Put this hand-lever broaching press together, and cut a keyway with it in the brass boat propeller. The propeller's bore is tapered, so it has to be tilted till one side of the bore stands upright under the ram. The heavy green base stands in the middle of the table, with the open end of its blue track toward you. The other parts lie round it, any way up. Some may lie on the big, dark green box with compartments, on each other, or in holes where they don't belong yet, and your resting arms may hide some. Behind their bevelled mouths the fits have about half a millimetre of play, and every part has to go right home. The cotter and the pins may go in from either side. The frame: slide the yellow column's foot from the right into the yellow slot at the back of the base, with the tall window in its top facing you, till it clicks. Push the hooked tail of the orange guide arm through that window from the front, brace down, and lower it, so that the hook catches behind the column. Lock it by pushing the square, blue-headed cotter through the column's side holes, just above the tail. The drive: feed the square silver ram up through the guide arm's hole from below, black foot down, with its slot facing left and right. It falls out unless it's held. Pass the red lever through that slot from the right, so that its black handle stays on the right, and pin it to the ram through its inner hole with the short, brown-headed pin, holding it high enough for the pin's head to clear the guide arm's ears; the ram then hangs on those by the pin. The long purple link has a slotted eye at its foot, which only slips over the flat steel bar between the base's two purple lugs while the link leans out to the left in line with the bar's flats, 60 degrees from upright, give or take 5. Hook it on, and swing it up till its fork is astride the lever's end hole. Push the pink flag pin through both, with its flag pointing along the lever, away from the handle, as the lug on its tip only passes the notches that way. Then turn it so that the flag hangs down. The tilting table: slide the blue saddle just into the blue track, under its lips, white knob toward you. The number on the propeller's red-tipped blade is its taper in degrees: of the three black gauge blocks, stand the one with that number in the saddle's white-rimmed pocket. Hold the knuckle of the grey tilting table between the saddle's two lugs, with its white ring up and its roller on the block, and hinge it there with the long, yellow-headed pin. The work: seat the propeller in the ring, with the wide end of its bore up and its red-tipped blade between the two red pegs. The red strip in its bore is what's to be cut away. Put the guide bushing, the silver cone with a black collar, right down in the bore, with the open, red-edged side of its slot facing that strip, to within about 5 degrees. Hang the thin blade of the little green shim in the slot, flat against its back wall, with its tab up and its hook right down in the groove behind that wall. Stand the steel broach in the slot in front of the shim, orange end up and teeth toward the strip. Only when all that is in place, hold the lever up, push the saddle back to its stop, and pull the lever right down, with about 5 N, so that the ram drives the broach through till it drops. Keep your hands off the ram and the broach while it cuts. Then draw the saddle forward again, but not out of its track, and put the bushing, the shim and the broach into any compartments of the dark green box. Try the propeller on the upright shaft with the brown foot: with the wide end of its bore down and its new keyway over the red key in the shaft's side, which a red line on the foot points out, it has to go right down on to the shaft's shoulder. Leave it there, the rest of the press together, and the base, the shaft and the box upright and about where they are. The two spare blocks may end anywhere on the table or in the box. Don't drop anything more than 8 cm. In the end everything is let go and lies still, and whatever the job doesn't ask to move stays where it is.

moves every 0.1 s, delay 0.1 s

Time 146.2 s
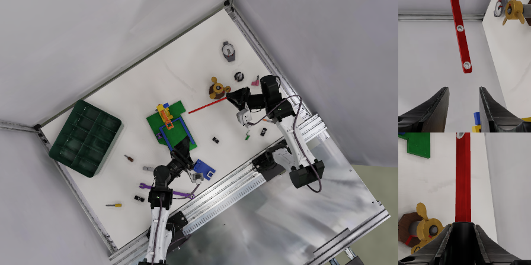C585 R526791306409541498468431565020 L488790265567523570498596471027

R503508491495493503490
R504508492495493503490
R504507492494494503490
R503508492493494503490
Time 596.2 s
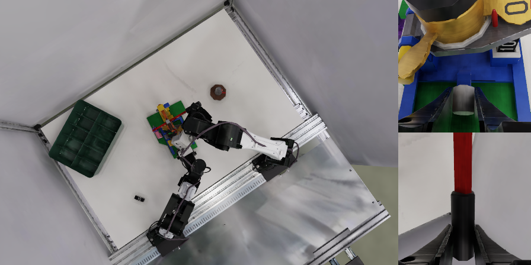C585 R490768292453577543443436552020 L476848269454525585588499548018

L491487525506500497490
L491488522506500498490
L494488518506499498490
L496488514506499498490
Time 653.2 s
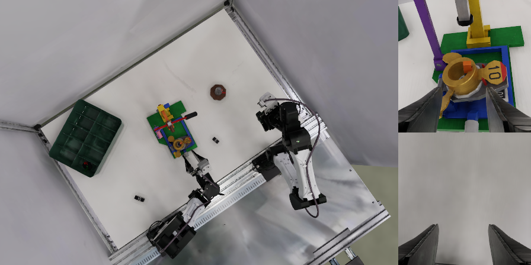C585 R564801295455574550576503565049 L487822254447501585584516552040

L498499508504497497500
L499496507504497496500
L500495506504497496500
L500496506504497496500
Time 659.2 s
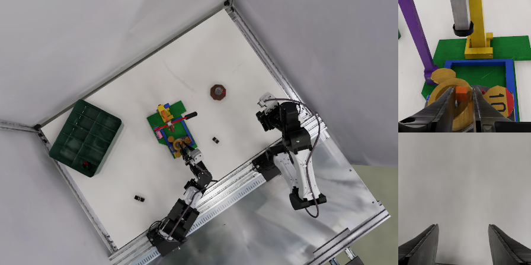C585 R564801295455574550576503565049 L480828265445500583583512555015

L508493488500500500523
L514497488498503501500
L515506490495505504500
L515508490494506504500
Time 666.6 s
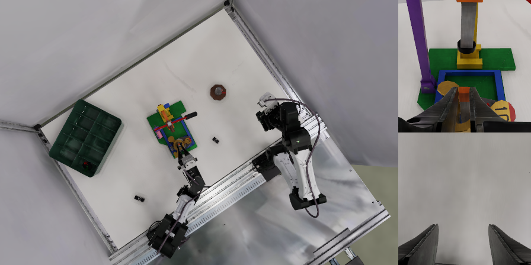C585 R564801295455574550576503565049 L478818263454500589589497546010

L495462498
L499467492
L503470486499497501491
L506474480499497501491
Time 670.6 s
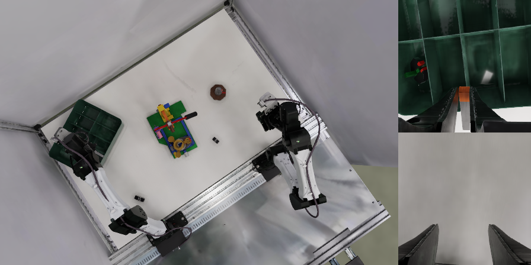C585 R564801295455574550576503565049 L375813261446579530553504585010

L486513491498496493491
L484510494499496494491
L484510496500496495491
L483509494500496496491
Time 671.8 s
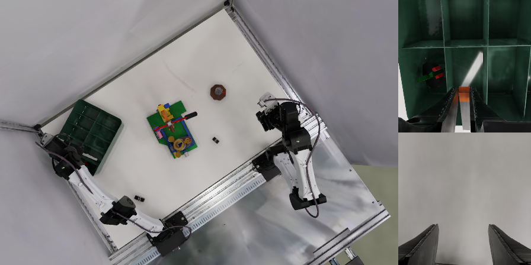C585 R564801295455574550576503565049 L365818256455586523546500589010

L495502501
L495503501
L495503501
L495503501
L495503501
L495502502
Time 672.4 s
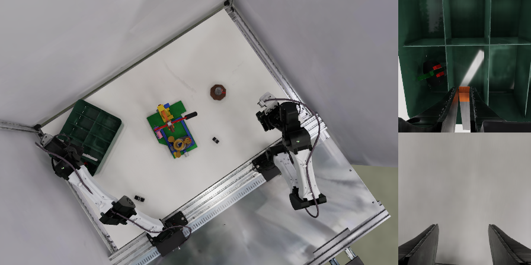C585 R564801295455574550576503565049 L365818255456587522545500589010

L496501502
L497499502
L498497502
L499497501
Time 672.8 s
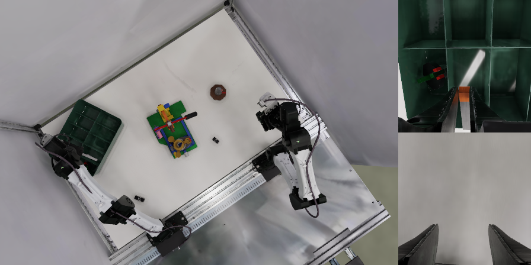C585 R564801295455574550576503565049 L364820256456587522545500589010

L500497500
L500498500
L501498499
L501498499
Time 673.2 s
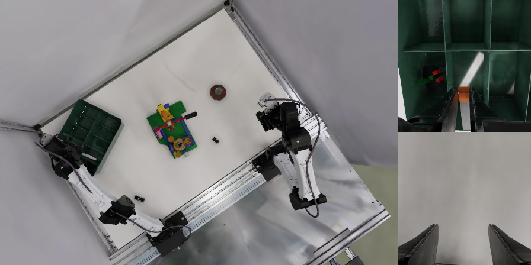C585 R564801295455574550576503565049 L364819256455586523545500589010

L501498499
L501498499
L501498499
L501498499
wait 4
L500497499500500501491
L500495499501500502491
L500502499
L500510499
L498514500
L496515503502500503491
L494516505503499504491
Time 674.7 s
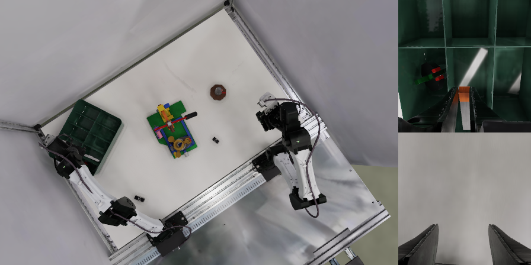C585 R564801295455574550576503565049 L365825255457588521545501589010

L494517505503499505491
L494519505504500505491
L494517505504500505491
L493509506505500505491
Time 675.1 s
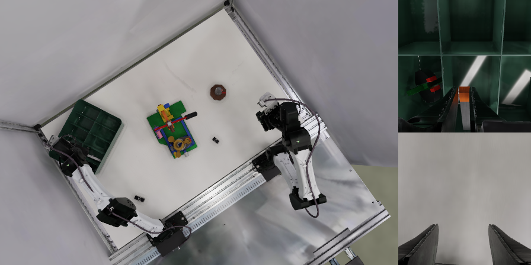C585 R564801295455574550576503565049 L365834254457588519544502590010

L494506506504500504491
L495504505504500503491
L496504505503500502491
L497506503
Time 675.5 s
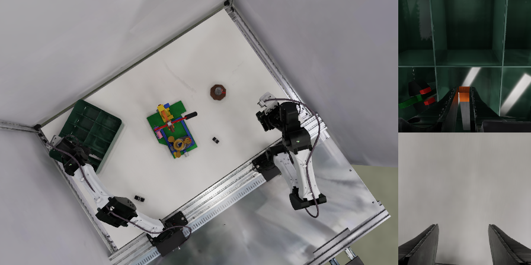C585 R564801295455574550576503565049 L365839255455587521544501590010

L498507503
L498510502
L499512502
L499512502
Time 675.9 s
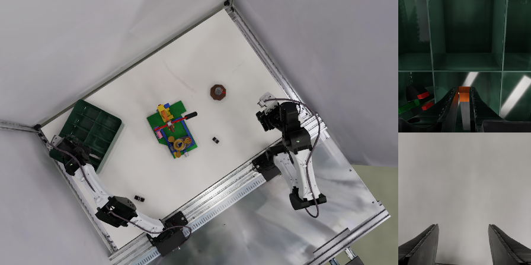C585 R564801295455574550576503565049 L364840255455586521544501590010

L499510502
L499508502
L499506502
L499505502
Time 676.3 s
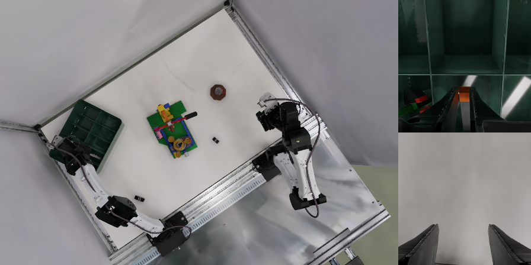C585 R564801295455574550576503565049 L364842256454586522544501590010

L500505501
L500506501
L500505501
L500504500
L500502501
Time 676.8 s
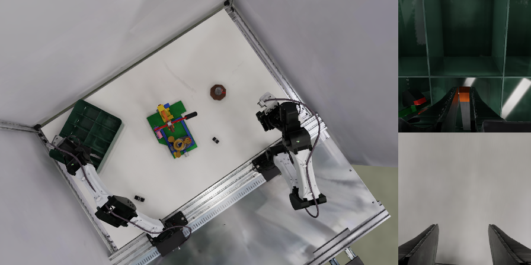C585 R564801295455574550576503565049 L364842256454586522544500590010

L500502500
L501502500
L501503500
L501502500
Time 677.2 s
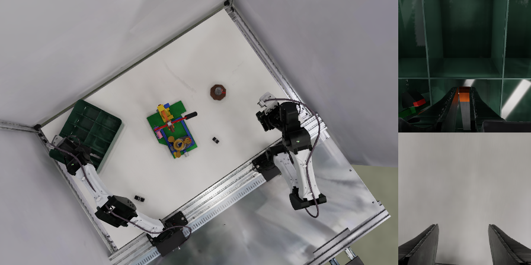C585 R564801295455574550576503565049 L364842256454586523544500590010

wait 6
L500501499499500499514
L500501499499500499512
L500501499499500499511
hold
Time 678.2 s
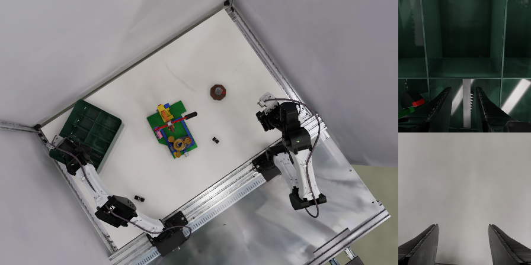C585 R564801295455574550576503565049 L364842256454586523544500590021

hold
hold
hold
L500498501
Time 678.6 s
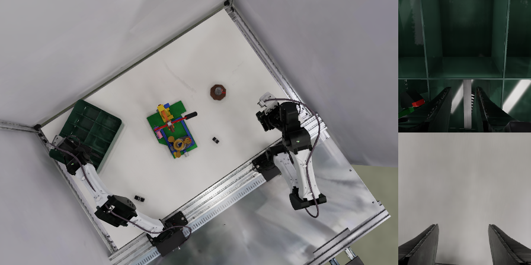C585 R564801295455574550576503565049 L364843256455586522544500590021

hold
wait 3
L499495501
L499490502501501501500
L500480502
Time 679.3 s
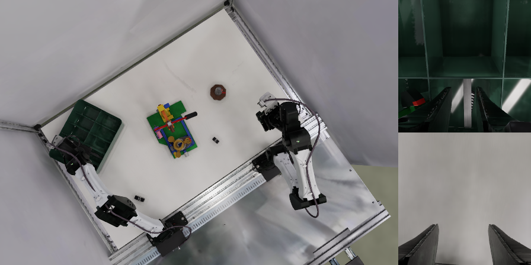C585 R564801295455574550576503565049 L364842256455586522544500590021

L502473501
L503458499
L504447498
L512455500499505503500
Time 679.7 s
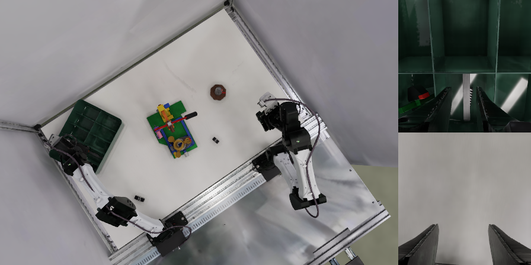C585 R564801295455574550576503565049 L363834257454585524544499590021

L521471500497508505500
L532488498495512506500
L536485499495514509500
L538474502498518515500
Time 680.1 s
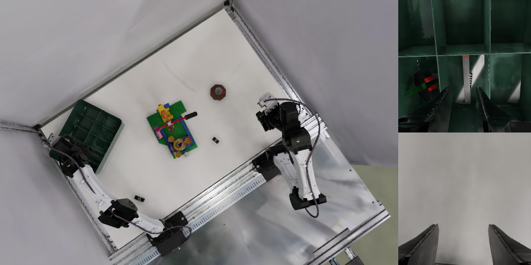C585 R564801295455574550576503565049 L368829256455586523548502587021

L536465504502520520500
L525468503503516519500
L524471501504516520505
L525477499504516521505
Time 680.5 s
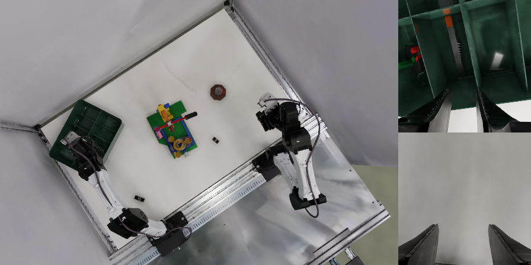C585 R564801295455574550576503565049 L381825255452583529562509578022

L524486495502514518500
L528485493502515518500
L526482495504515520500
L524487491504514519500
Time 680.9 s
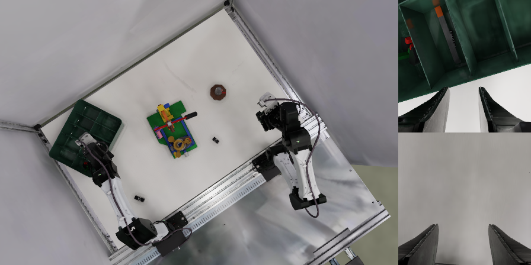C585 R564801295455574550576503565049 L391825251448577536572516568026

L527490488503514519500
L526491488504514519500
L526495486504513519500
L530495486504514519506
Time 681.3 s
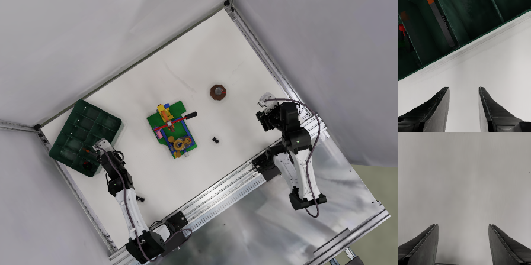C585 R564801295455574550576503565049 L402827245445571544578525557026

L531492488504514519506
L530491491504513518500
L532488493504513518500
L535488495503513517500
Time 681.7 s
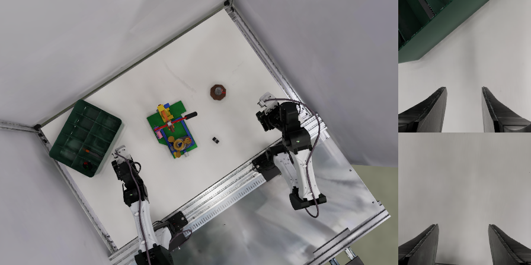C585 R564801295455574550576503565049 L413828240444564552582535545031

L535489494502512516500
L537489493501512516500
L537490490499511515500
L538492488498510515500
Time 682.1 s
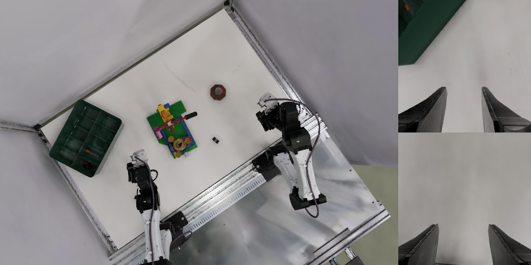C585 R564801295455574550576503565049 L426826239446557562584544532031

L538492490500510515500
L538495489501509516500
L534497490501508515500
L533500494502508516500
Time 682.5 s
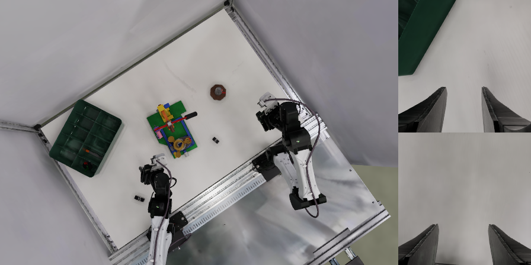C585 R564801295455574550576503565049 L441823238450551570582553520031

L532503498502508516500
L532506500503507516500
L533506503504507515500
L534506505507507515500
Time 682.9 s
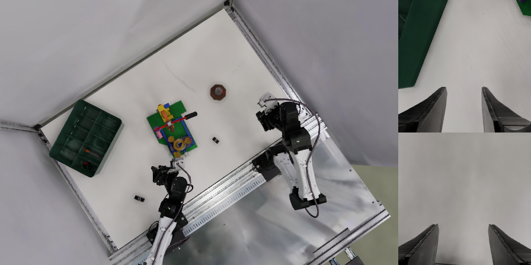C585 R564801295455574550576503565049 L454825238454545577577563508031

L535504506508507514500
L537504501510507513500
L537502497512507512500
L537502493513507511500
